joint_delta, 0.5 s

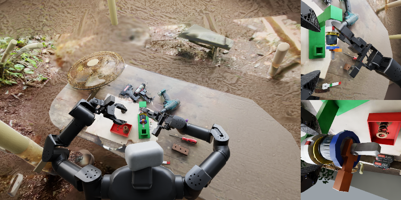R joints -82 -49 102 -106 28 4 4, 555 18 178, 55 76 -35, -2 43 90, 63. L joints -60 58 -35 -117 39 57 -68, 444 115 297, 5 -76 -64, -100 -7 0, 84. Camera -123 -17 1357, 55 -2 -83, 0 -100 2

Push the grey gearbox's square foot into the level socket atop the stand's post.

R499506499514497491497458 L500500500500500500500501
